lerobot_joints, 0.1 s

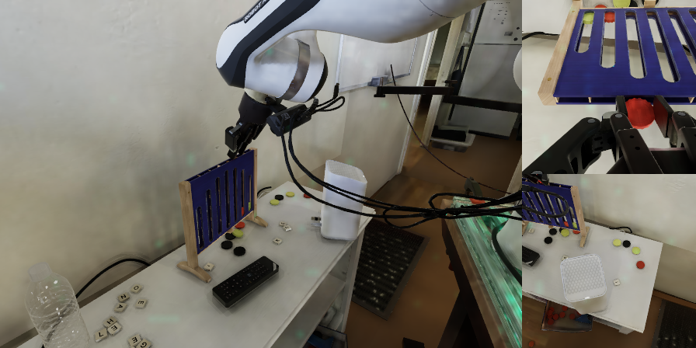R joints 75 63 -77 -126 94 141 -43, 627 -44 266, 46 -15 -87, 23 97 -4, 31. Camera 336 571 515, 31 -85 -42, -94 -35 0
{"j1.pos": 74.6, "j2.pos": 63.3, "j3.pos": -76.5, "j4.pos": -125.8, "j5.pos": 93.8, "j6.pos": 140.7, "j7.pos": -42.9, "grip.pos": 35}

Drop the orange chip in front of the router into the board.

{"j1.pos": 74.1, "j2.pos": 61.1, "j3.pos": -76.9, "j4.pos": -126.1, "j5.pos": 95.8, "j6.pos": 139.7, "j7.pos": -47.5, "grip.pos": 0}
